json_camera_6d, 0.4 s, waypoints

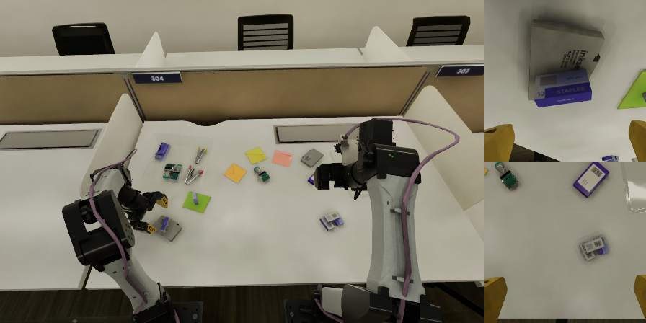R 267 53 656, -1 21 98, 100 -1 1, 94. L -295 197 842, 44 60 67, 27 -80 54, 81. Camera 858, -2 -62 -78
{"right": {"position": [0.267, 0.053, 0.656], "rotation": [-0.010, -0.978, 0.209, 1.000, -0.008, 0.008], "gripper": 0.094}, "left": {"position": [-0.295, 0.197, 0.842], "rotation": [-0.857, 0.051, 0.513, 0.274, -0.798, 0.537], "gripper": 0.081}}

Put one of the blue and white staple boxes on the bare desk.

{"right": {"position": [0.267, 0.053, 0.656], "rotation": [-0.010, -0.978, 0.209, 1.000, -0.008, 0.008], "gripper": 0.094}, "left": {"position": [-0.290, 0.210, 0.846], "rotation": [-0.839, 0.187, 0.511, 0.196, -0.772, 0.604], "gripper": 0.080}}
